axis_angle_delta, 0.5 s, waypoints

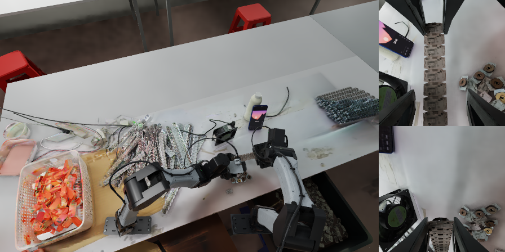R 277 -305 118, 40 6 -91, -88 -23 -41, 30. L 251 -206 99, 44 -75 -49, -87 -23 -43, 59. Camera -88 4 974, 53 0 -85, -1 -100 -1

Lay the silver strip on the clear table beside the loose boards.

right position: -0.4 -5.3 -1.1; rotation: 0.41 0.52 -0.75 14.1; gripper: 0.0
left position: -2.0 4.6 6.1; rotation: -0.89 -0.46 0.03 2.0; gripper: 5.9
